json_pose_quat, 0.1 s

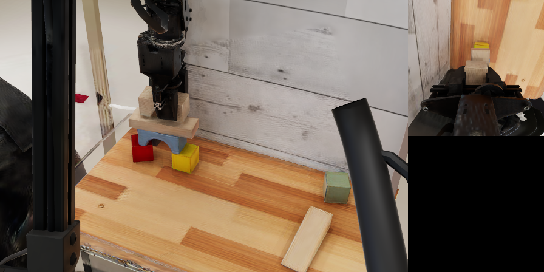R 359 97 95, 3 1 -100, -99 -12 -3, 29. Camera -159 -177 487, 73 32 -61, 40 -92 0
{"arm": {"position": [0.359, 0.097, 0.095], "rotation": [0.013, -0.748, 0.663, -0.009], "gripper": 0.029}}

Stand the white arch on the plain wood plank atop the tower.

{"arm": {"position": [0.355, 0.098, 0.090], "rotation": [0.008, -0.750, 0.661, -0.006], "gripper": 0.000}}
